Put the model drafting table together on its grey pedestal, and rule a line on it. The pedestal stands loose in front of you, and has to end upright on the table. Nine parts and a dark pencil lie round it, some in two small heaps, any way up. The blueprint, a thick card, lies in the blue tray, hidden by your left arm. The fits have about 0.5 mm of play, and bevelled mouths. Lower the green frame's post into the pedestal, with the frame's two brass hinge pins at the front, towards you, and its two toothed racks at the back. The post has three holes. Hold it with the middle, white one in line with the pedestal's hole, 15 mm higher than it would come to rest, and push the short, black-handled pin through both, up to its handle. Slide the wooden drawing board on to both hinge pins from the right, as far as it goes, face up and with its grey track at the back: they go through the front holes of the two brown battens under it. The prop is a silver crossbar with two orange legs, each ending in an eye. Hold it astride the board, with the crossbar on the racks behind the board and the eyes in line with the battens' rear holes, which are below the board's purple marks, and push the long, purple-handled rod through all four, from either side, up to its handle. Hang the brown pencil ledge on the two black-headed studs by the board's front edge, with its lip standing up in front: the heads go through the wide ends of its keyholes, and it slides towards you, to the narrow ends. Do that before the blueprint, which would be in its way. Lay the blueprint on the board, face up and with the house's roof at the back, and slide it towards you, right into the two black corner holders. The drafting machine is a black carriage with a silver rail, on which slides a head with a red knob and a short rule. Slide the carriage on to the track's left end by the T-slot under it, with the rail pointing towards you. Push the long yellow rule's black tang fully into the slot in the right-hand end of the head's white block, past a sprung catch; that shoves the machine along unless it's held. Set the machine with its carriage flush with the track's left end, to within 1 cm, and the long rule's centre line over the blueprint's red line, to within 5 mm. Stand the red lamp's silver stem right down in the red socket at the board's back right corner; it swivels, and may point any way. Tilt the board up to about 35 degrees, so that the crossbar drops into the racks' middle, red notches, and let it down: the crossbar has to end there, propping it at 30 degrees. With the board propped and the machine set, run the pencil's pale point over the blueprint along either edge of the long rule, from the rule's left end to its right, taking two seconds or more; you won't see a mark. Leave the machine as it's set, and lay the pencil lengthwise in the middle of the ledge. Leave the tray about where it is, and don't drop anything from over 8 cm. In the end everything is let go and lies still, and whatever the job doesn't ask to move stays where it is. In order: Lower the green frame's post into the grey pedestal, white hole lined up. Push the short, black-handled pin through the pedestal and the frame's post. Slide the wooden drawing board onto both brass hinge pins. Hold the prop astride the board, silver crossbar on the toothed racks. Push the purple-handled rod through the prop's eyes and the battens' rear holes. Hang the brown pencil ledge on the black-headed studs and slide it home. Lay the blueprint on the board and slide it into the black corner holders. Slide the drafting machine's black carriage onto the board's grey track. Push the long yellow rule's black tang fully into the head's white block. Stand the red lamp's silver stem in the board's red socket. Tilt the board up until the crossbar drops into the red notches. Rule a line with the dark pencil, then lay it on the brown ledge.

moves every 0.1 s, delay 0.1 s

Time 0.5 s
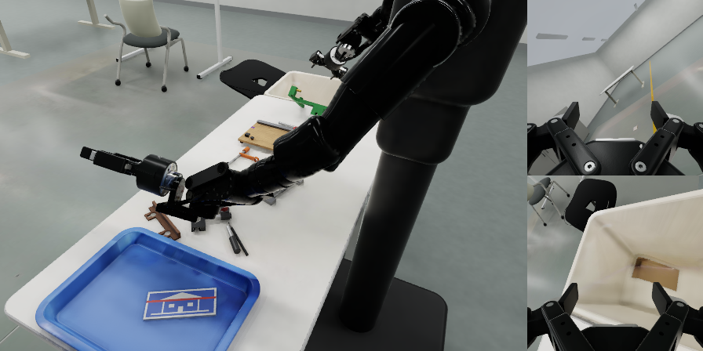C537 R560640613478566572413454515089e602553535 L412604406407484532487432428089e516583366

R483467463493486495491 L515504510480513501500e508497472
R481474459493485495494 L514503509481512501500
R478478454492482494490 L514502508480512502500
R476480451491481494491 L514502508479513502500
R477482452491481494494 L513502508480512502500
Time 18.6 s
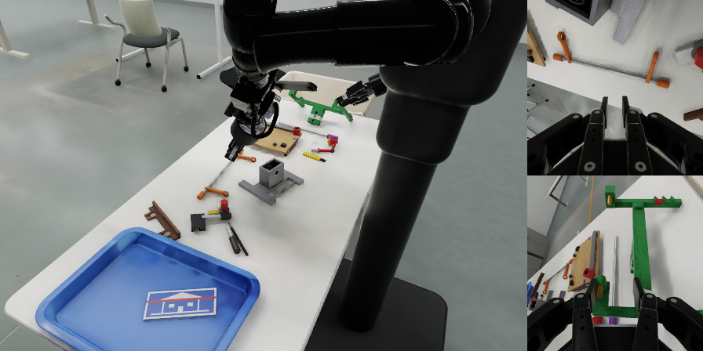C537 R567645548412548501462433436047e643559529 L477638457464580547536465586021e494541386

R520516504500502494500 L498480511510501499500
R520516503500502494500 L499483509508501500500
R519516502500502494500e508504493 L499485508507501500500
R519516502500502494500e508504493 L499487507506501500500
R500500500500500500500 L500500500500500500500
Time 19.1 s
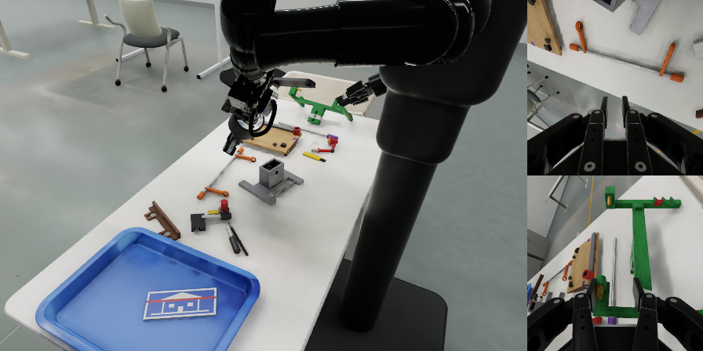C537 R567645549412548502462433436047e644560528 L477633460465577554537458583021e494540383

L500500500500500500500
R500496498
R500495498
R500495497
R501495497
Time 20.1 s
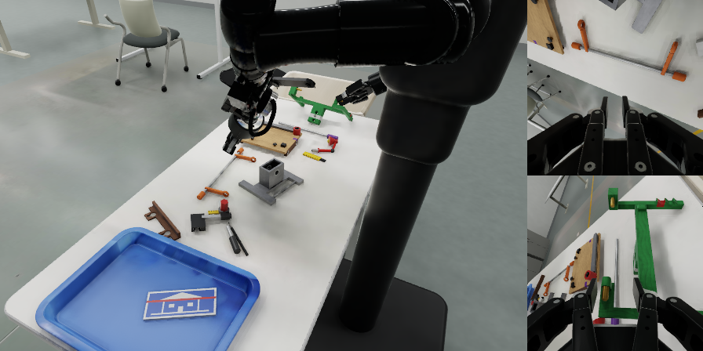C537 R567644548412548502462433436047e645559528 L477633460465577554537458583021e494540382

R503501500
R502501500
hold
hold
hold
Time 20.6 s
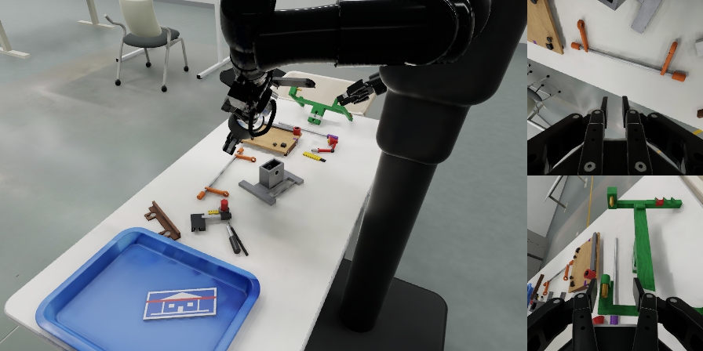C537 R568644548412548502462433436047e646558528 L477633460465577554537458583021e494540382

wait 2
R500497501500500499500
R501494501500500497500
R502490504500499495500
R503487507500499492500
R503486511499499489500
R502486515499499487500
R500490519500499486500
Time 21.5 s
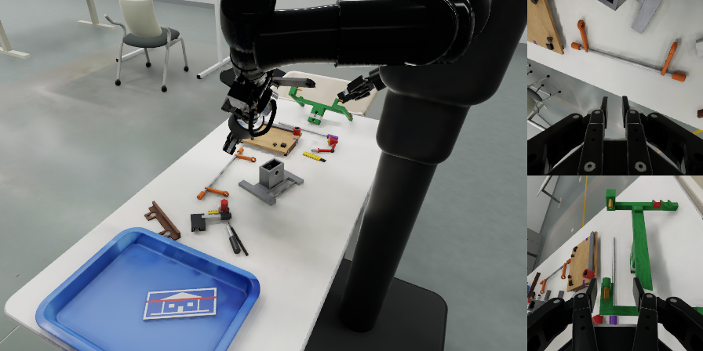C537 R569641551417556501457437436047e646553531 L477633460465577554537458583021e494540382

R498494522500499485500
R496503523500499485500
R494510523500499486500
R489514519500499489500
R485517517500499492500
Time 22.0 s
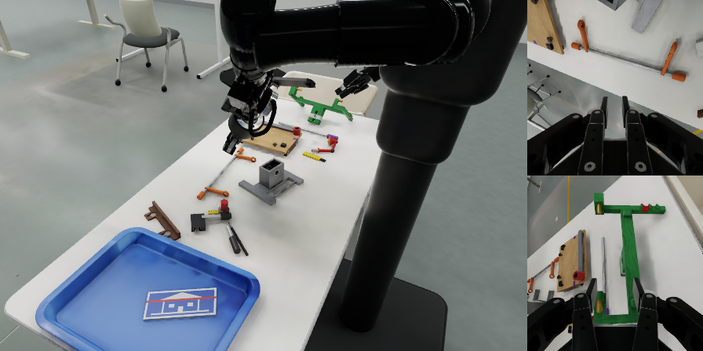C537 R568641557424566501450443435047e644550533 L477633460465577554537458583021e494540382

R482518511499499495500
R481517508499499497500
R482515505
R485511503
R486510501
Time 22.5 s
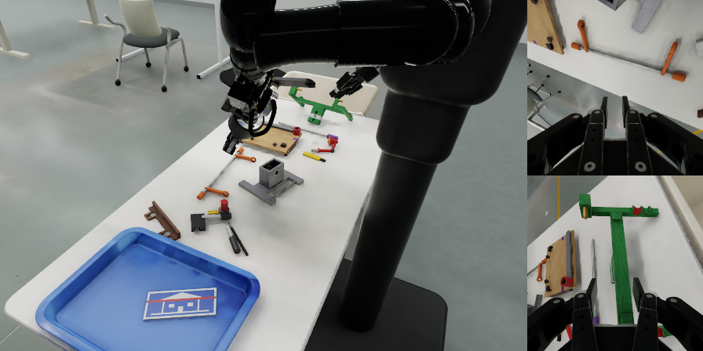C537 R563646561427569500447445435047e639554534 L477633460465577554537458583021e494540382

R488508500e491514496
R489507500
R489506500
R489506501
R489505501
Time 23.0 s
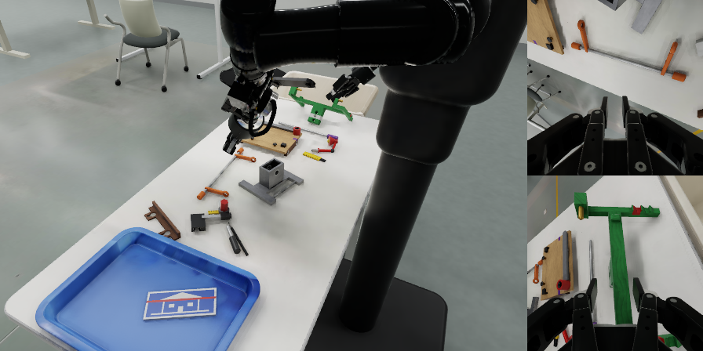C537 R561648561428569500447445435047e636557533 L477633460465577554537458583021e494540382

R490505500
R492503500
R493502499
R494501499
R495500498
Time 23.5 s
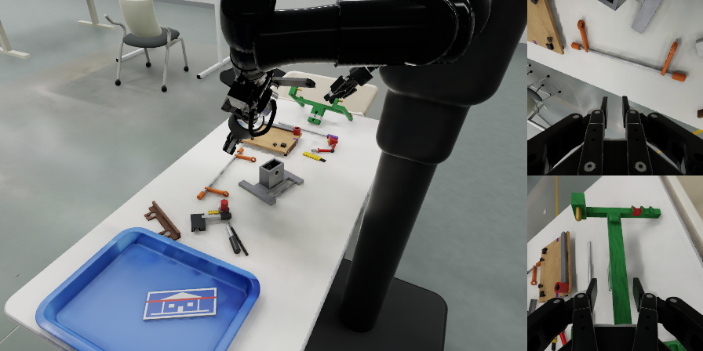C537 R560650562428569500447445435047e635559533 L477633460465577554537458583021e494540382

R496500498
R496499498
R497499499
hold
hold
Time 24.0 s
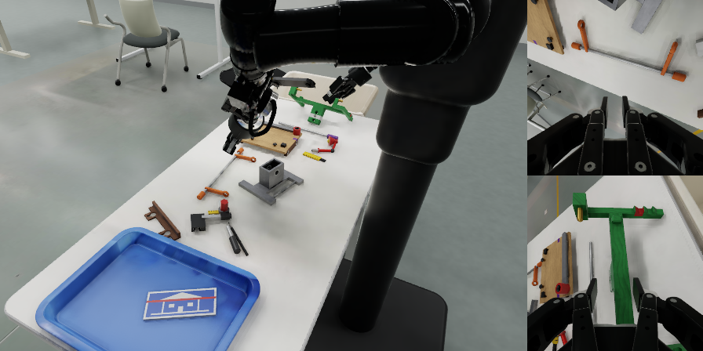C537 R559649561427569499448444435047e634559533 L477633460465577554537458583021e494540382

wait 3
R496505500
R490511501
R485516501
R481520501
R484518500
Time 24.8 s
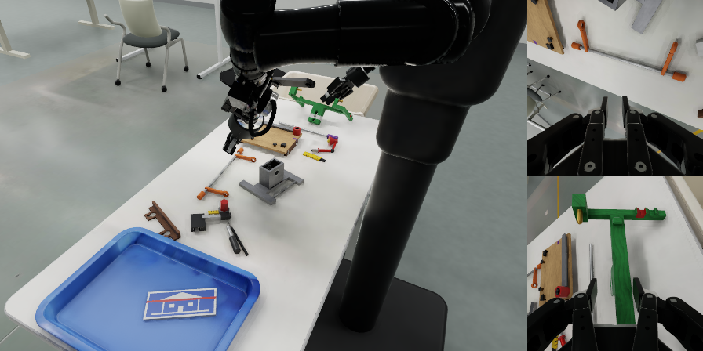C537 R556652562427568500448444435047e631561532 L477633460465577554537458583021e494540382

R486515500500501500500
R491511499
R494507499
R496505499500500500460
R498503500500500499460
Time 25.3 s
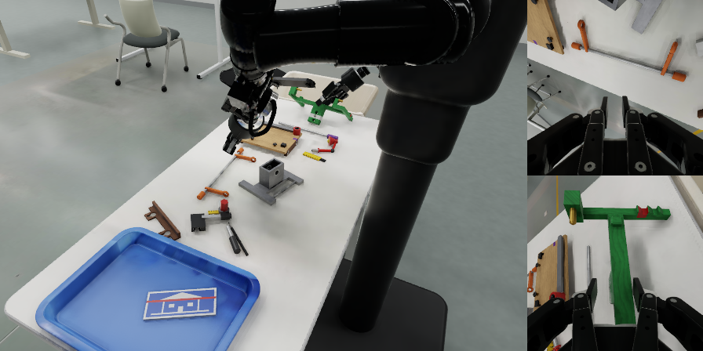C537 R553655562427568500447444436029e627565531 L477633460465577554537458583021e494540382

R499502499500500500466
R499502499500500499478
R500502499500500500478
R501502500500500499478
R501500500
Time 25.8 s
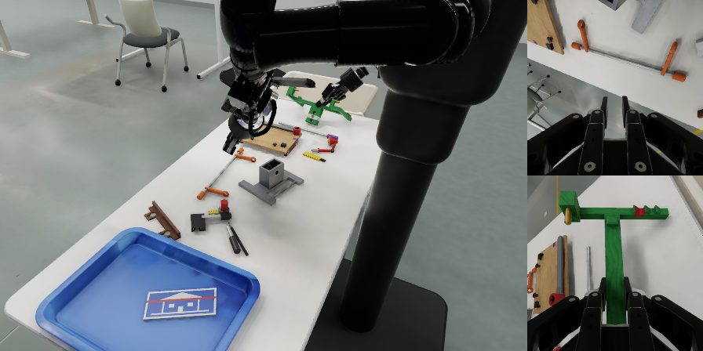C537 R552655562427568500448444436023e626565531 L477633460465577554537458583021e494540382

R502498500
R502492500
R502486500
R503479500
R503473502
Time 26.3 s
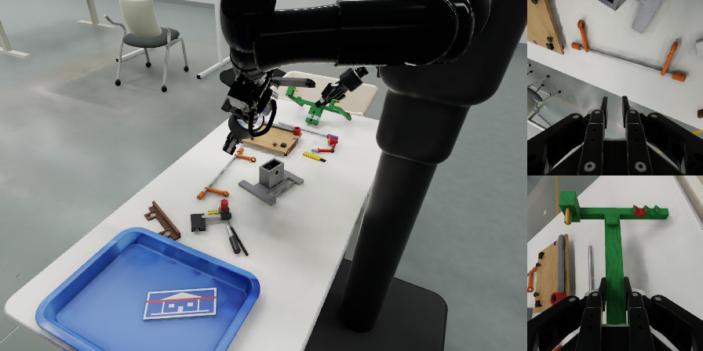C537 R552654561428569500447444436023e627564531 L477633460465577554537458583021e494540382

R502477502
R502483502
R502489502
R502492502
R502494502
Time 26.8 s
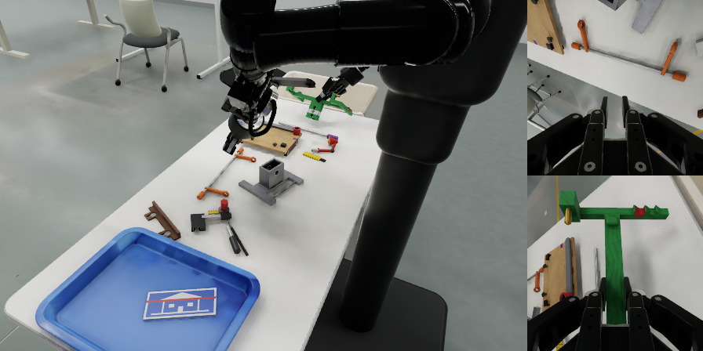C537 R552649561428569500447444436023e631560533 L477633460465577554537458583021e494540382

R502496502
R502497502
R502498502
R501499501
R501500501
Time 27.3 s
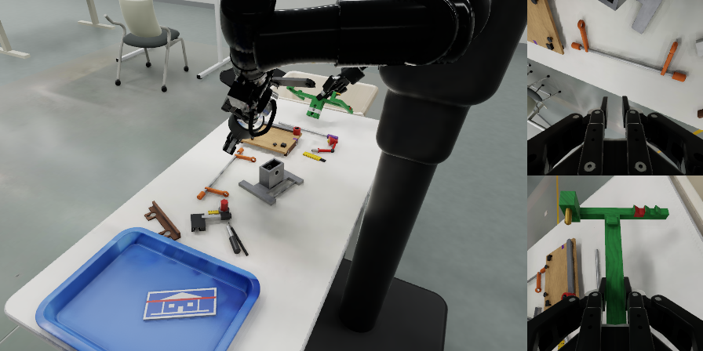C537 R552648561428569500447444436023e631559533 L477633460465577554537458583021e494540382

hold
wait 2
R497491494500498500490 L498502489497505500500
R494481488500495500490 L497504477494511500500
R489476475500490500490 L495506468492516501500
R484474465499486499490 L494508461490518501500
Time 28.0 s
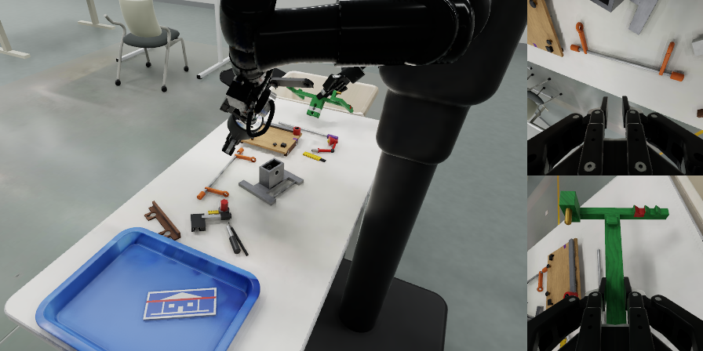C537 R552645560428569498449444435023e632557534 L476634457468578554541460582021e494538381

R482475458499484499490 L494508460490518501500
R479476452500481499490 L494508459489519501505
R477477448501480499490 L494508458489519501505
R476478445502478499490 L494508458489519501500
R481482456502482499490 L495507466491515500500
